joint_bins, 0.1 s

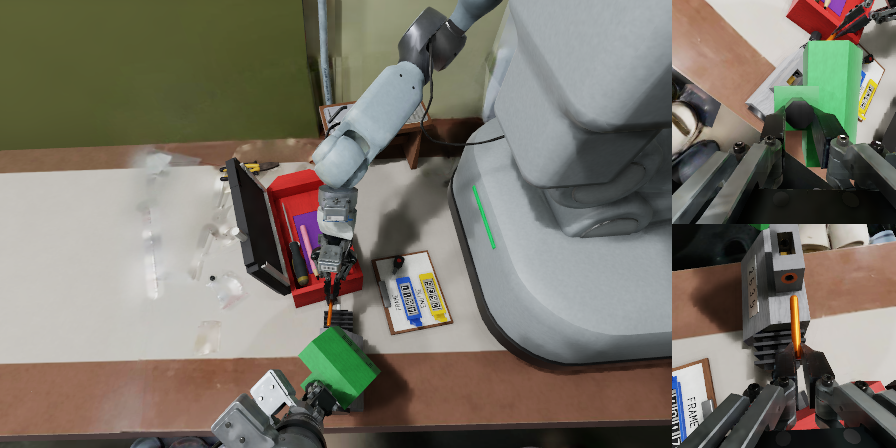R joints -43 72 -25 84 -5 -35 -38, 374 128 133, 13 60 -79, 98 -18 2, 7. L joints -11 -23 73 -76 -51 31 60, 411 319 255, -9 -51 -86, -74 -54 40, 20. Camera 379 439 911, -3 -54 -84, -100 8 -1

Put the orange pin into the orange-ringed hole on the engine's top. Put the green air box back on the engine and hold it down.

131 131 127 125 128 128 128 0 122 120 135 120 149 123 131 0
